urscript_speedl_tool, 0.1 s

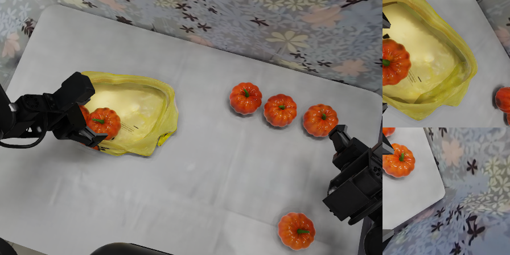R 365 676 144, 47 71 52, 74 0 -67, 95. L -229 754 222, 44 87 23, 47 -1 -88, 95. Camera 850, 0 97 26, 100 0 0

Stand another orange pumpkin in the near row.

speedl(in_tool([0.000, 0.000, 0.000, 0.00, 0.00, 0.00]), a=5) # right
rq_move(26) # right
speedl(in_tool([0.000, 0.000, 0.000, 0.00, 0.00, 0.00]), a=5) # left
rq_move(25) # left
